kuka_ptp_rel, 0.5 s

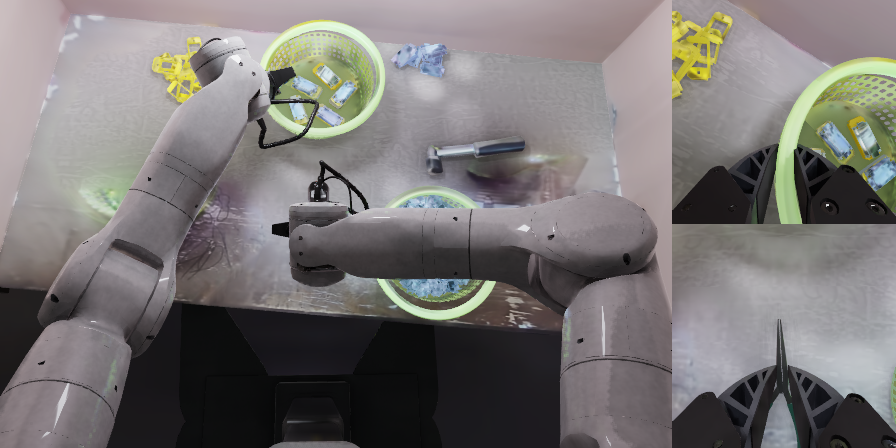R joints -26 -69 -18 -94 131 -2 -67, 377 -5 34, 34 0 -94, -1 -100 0, 11. L joints 44 -85 -54 -49 -87 33 52, 630 96 80, 48 -6 -87, 36 -90 26, 18. Camera 150 1 869, 27 -5 -96, -1 -100 4

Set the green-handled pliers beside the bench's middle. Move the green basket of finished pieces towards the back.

R: PTP_REL {A1 -0.91, A2 -0.77, A3 -0.45, A4 1.76, A5 -0.59, A6 -0.04, A7 1.08}
R: GRIP(0.0)
L: PTP_REL {A1 -0.33, A2 -0.48, A3 0.70, A4 2.38, A5 0.85, A6 -0.73, A7 -2.16}
L: GRIP(0.0)
